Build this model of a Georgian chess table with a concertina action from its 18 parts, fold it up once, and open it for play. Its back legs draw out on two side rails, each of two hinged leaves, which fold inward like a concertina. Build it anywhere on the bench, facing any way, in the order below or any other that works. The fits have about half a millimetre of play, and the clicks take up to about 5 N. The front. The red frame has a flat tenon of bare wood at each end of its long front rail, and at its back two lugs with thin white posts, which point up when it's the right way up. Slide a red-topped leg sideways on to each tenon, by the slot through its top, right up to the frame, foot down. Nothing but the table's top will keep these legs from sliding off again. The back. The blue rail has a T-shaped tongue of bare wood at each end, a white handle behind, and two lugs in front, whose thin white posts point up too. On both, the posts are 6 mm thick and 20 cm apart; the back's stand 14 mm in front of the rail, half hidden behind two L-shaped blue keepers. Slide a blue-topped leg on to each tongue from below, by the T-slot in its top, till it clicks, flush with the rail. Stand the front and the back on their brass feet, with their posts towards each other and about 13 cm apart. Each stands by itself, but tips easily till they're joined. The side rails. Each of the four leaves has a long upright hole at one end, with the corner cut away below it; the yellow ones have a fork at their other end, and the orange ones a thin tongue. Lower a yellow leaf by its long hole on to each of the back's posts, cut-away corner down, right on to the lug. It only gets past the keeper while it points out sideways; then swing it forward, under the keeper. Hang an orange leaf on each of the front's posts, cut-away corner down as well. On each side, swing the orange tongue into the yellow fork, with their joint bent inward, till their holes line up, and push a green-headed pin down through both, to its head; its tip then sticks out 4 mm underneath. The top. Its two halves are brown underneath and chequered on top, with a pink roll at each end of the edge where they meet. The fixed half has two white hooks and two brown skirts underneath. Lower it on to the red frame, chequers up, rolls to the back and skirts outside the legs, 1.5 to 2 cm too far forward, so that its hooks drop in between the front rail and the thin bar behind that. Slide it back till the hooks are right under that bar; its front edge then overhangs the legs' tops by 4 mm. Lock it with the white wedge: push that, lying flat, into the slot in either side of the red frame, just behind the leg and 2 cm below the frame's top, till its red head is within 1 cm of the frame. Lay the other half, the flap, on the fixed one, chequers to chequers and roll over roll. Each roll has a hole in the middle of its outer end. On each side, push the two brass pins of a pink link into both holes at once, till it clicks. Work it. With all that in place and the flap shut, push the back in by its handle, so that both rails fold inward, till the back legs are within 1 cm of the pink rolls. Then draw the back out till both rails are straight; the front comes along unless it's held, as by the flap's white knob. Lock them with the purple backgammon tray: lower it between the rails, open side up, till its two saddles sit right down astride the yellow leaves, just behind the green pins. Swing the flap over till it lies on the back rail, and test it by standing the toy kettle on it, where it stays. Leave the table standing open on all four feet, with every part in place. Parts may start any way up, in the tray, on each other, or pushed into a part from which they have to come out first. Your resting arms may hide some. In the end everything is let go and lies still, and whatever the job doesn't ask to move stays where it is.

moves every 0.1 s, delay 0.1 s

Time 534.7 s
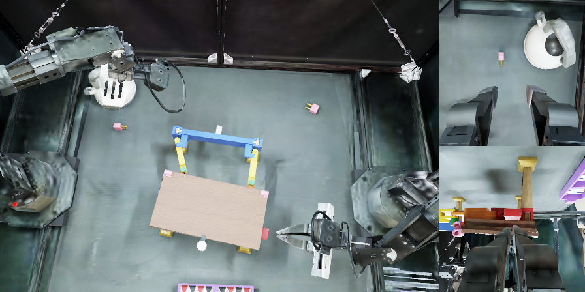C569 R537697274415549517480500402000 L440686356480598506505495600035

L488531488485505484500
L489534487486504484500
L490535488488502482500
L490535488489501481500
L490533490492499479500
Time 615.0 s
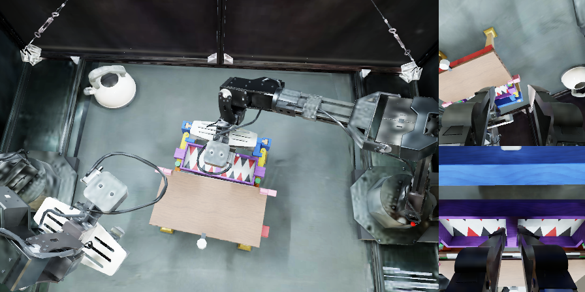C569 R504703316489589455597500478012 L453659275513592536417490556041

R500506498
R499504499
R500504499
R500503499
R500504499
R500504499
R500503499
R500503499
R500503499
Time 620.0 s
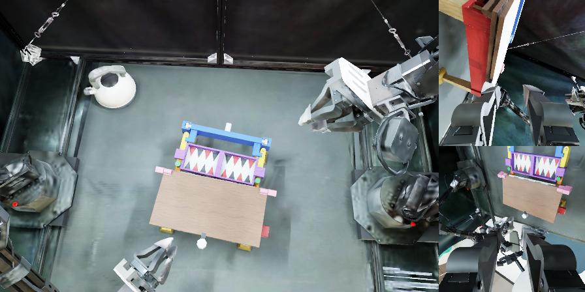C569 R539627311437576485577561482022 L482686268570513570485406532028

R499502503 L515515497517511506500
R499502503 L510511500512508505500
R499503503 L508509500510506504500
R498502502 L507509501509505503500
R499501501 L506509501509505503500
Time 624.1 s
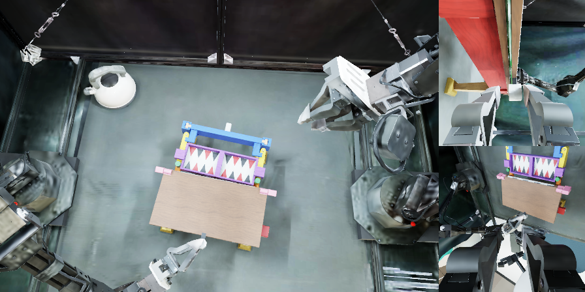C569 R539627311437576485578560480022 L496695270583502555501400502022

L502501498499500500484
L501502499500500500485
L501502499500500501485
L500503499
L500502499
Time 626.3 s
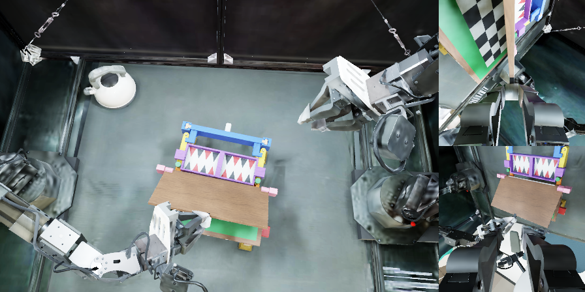C569 R539627311437576485577560480022 L499673280579550536515427567016

L504481517480500502490
L504482518479500502490
L504482519479499502490
L504484520480499502490
L504485520480499502490
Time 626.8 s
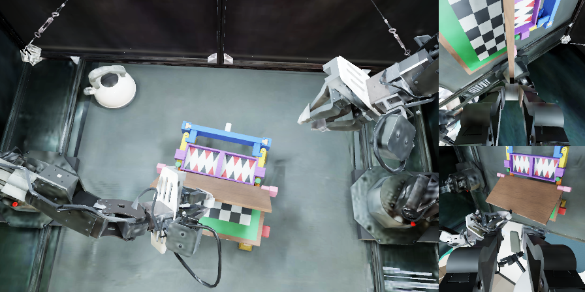C569 R539627311437576485577560480022 L500667288575563521519450584016

L505485518480500501490
L505486517481500501490
L505487517481500500490
L505488517481499500490
L505488518481499500490
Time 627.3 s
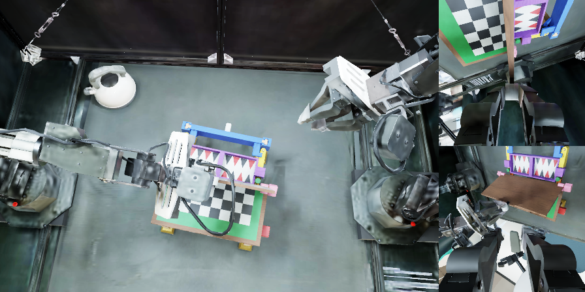C569 R539627311437576485577560480022 L502664297570571504521474594016

L506489519480499501490
L506492521480500501490
L507494522480500502490
L507495522480499502490
L507497522480499502490
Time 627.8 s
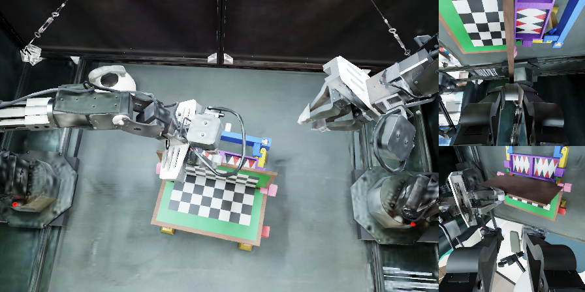C569 R539627311437576485577560480022 L504662307566573484521502598016

L507499522480500501490
L507500522480500501490
L507501521480500501490
L508501521480500501490
L507502521480500501490
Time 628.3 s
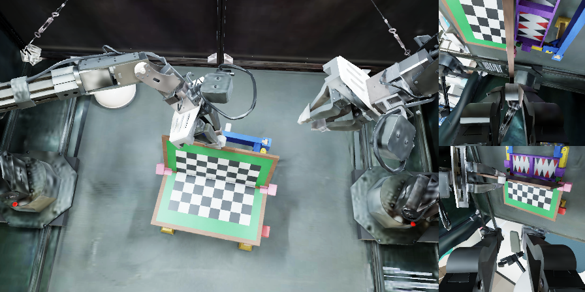C569 R539627311437576485577560480022 L506665317562570464519531593016

L507503520480500501490
L507505519480500501490
L507506519480500501490
L506507518480500501490
L505507517480500500490
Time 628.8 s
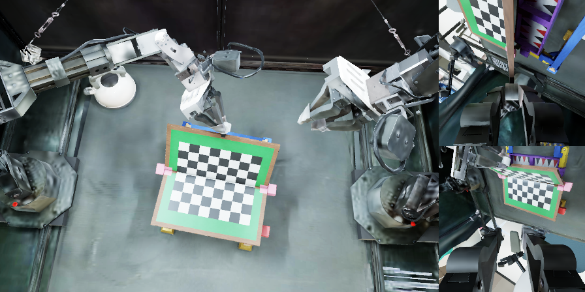C569 R539627311437576485577560480022 L508670326558561446515557581016

L505508516481500500490
L506508516481500500490
L506510515481500500490
L505511514480500500490
L505511514480499500490
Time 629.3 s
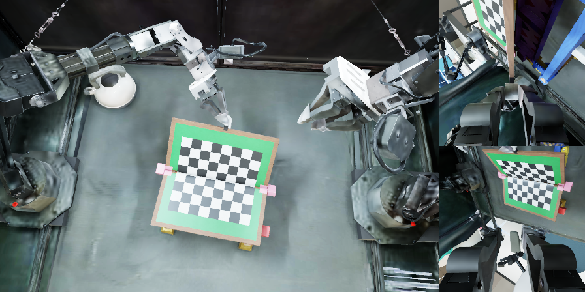C569 R539627311437576485577560480022 L509678334555547431511578561016

L505511513480499500490
L505512512481500501490
L505513511481500501490
L504515509481500500490
L504516508482499500490
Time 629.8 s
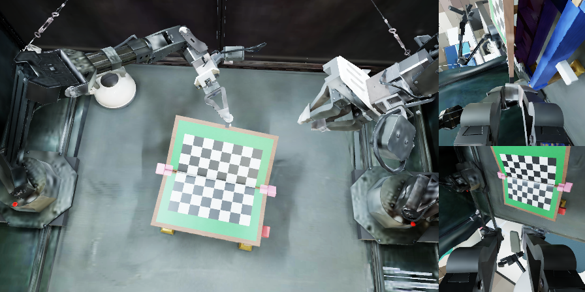C569 R539627311437576485577560480022 L511686339553528420505593536016

L503509506488499499490
L503507504490499499490
L503507504490499500490
L503508504490499500490
L502505503493499499490
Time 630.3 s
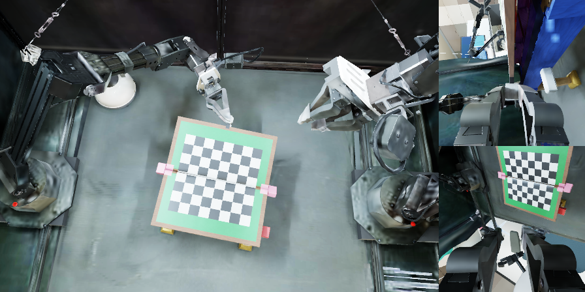C569 R539627311437576485577560480022 L511693341553513416502599517016

L502504502494499499490
L502504501494500500490
L502505501494500500490
L502505501495500500490
L502505501495499499490
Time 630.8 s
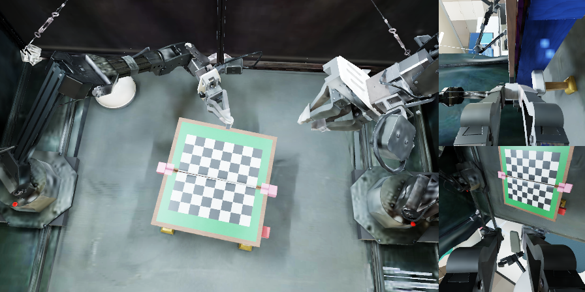C569 R539627311437576485577560480022 L511696341553505415500600506016

L501503500496499499490
hold
hold
hold
hold
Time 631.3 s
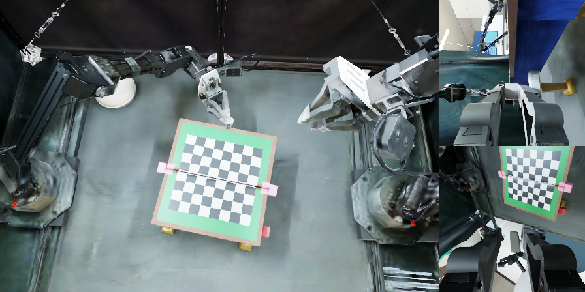C569 R539627311437576485577560480022 L511697342553502415500600502016

hold
hold
L500500500
L500500499500500500514
L500500500500500500508
L500500499500500500506
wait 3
L495499507
L491499512
L491500512
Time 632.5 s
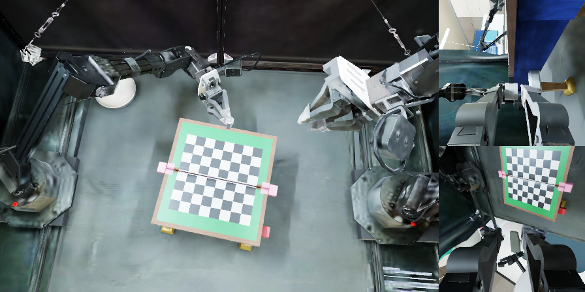C569 R539627311437576485577560480022 L511697342553502415500600502023

L491499515
L492497515
L492497517
L492497519
L492496518
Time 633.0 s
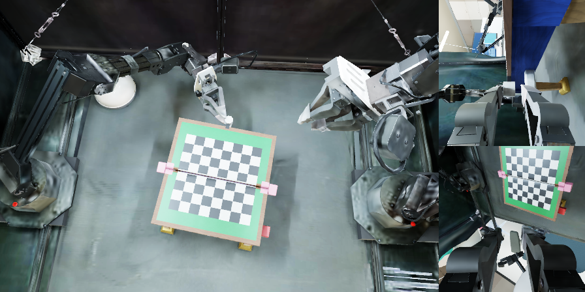C569 R539627311437576485577560480022 L508698345552502415499600503023

L492496518
L494494516
L496493511
L498494507
L499494506
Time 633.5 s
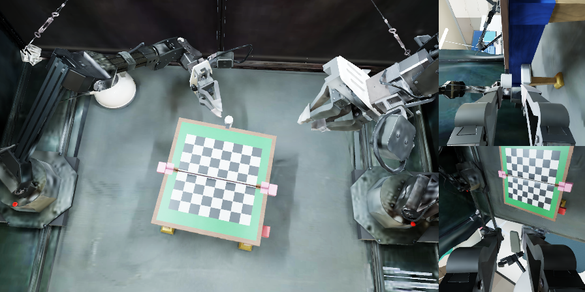C569 R539627311437576485577560480022 L506699349553503415499600503024

L499494505
L499493505
L500493505
L500493506
L500494504
L500497502
L500498501
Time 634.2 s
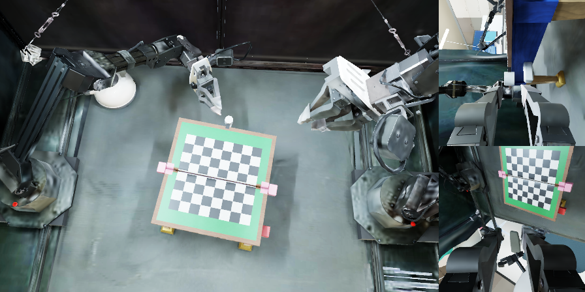C569 R539627311437576485577560480022 L506698351553502415499600502024

hold
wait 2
R491496491498496505526 L500485500500500500525
R483492482495493510526 L501470500500500501525
R484493483496493509516 L501469500501500500515
R485495481495493509500 L501461496500498499500
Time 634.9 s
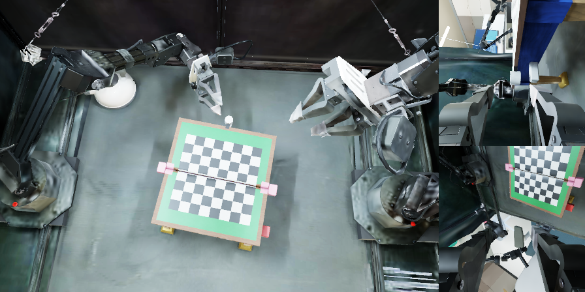C569 R536625309433571481574565482046 L506694351553502415497600501047

R485494480494493509500 L501458492498496499500
R483492478493493511500 L501453488497494500500
R488495483495494508500 L500466491498496501500
R489493484495495508500 L500466487497495501500
R488491483494495509500 L499466483495494502500
